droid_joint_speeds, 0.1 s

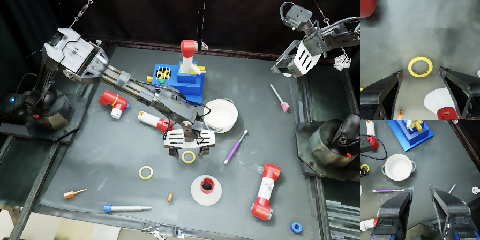R joints -30 -47 40 2 57 -2, 116 -243 264, 29 55 -78, 89 -46 1, 27. L joints -8 37 -12 0 64 -109, -81 -24 19, -1 -1 -100, 16 -99 1, 62. Camera -426 -59 777, 53 9 -84, 15 -99 -2

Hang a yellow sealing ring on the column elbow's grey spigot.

[0.00, 0.00, 0.00, 0.00, 0.00, 0.00, 0.55, 0.01, 0.00, -0.02, 0.00, 0.01, 0.01, 0.00]
